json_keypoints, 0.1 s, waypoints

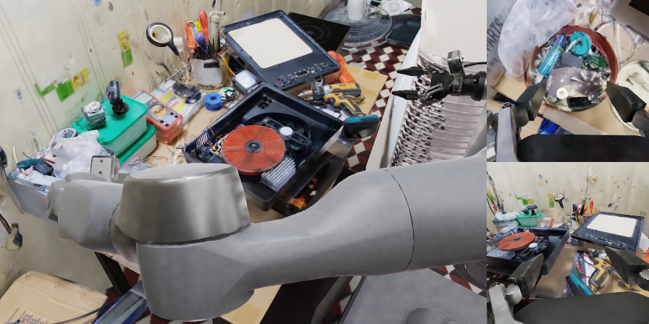R 272 -329 222, 96 20 -22, 21 -98 4, 88. L 615 280 80, 26 -43 -86, -85 -53 0, 77. Camera 133 566 833, 37 -55 -74, -83 -56 0
{"right": {"points": [157.7, -352.3, 248.1, 261.0, -275.7, 220.0, 283.8, -381.4, 224.1]}, "left": {"points": [583.7, 331.7, 184.1, 573.7, 254.3, 80.7, 656.5, 305.5, 80.3]}}

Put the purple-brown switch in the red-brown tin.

{"right": {"points": [157.4, -351.6, 248.1, 260.9, -275.4, 219.9, 283.4, -381.1, 224.2]}, "left": {"points": [584.8, 338.0, 169.0, 592.0, 272.0, 65.1, 639.8, 301.4, 64.9]}}
